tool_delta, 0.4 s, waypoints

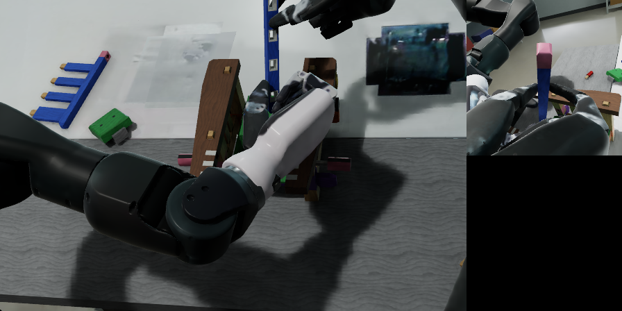R -50 472 567, -89 22 -40, -32 34 89, 11, tips 3 93 171, 5 130 183, -7 91 119, -28 92 121, -46 95 119. L -51 534 523, -27 10 96, 94 26 24, 26, tips 14 104 164, 16 155 170, 22 103 108, 41 105 108, 58 110 105. Camera 720, -15 77 62, 98 19 0

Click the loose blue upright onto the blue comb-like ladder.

R500500500500500500489t500500500 L500497513501498499505t500501500i500500500
